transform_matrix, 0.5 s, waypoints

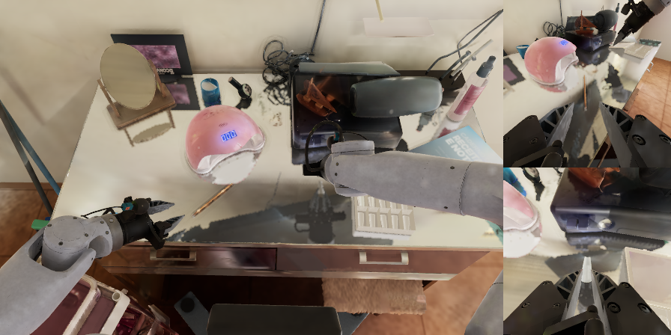R 517 -136 58, 52 4 -85, 8 -100 0, 11. L 384 225 72, 57 -62 -54, -73 -68 0, 39. Camera 13 5 860, 53 5 -84, 3 -100 -4
right matrix: 0.851 0.082 0.520 0.517 0.072 -0.997 0.040 -0.136 0.521 0.003 -0.854 0.058; gripper: 0.011
left matrix: 0.373 -0.733 0.568 0.384 -0.397 -0.680 -0.616 0.225 0.838 0.004 -0.545 0.072; gripper: 0.039

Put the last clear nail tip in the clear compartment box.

right matrix: 0.862 -0.007 0.507 0.472 -0.004 -1.000 -0.007 -0.224 0.507 0.005 -0.862 0.059; gripper: 0.000
left matrix: 0.374 -0.733 0.569 0.384 -0.397 -0.681 -0.616 0.225 0.838 0.005 -0.545 0.071; gripper: 0.040
